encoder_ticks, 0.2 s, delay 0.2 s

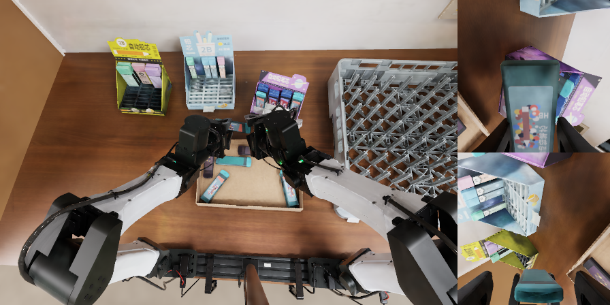R joints 35 92 46 12 -1 106, 361 11 134, 67 50 -55, -60 -9 -80, 60. L joints -24 86 35 20 5 -107, 370 77 118, 75 -41 -52, 59 6 80, 30. Camera 40 10 750, 37 9 -93, 5 -100 -7
2451,3100,2576,2185,2038,3249,60,1775,3029,2444,2273,2108,834,30

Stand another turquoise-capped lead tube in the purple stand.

2450,3098,2567,2191,2029,3251,61,1775,3029,2443,2273,2108,832,19
